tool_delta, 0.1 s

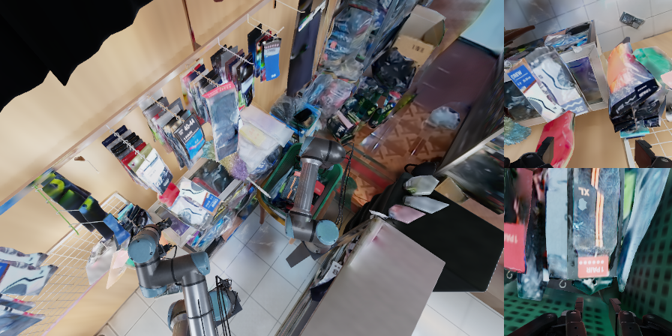R 402 1841 931, 3 100 4, -90 1 43, 32. L -401 1075 250, -24 88 42, -86 1 -51, 88. Camera 1501, 0 90 44, 100 0 0

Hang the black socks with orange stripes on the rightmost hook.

R500500541500500500500
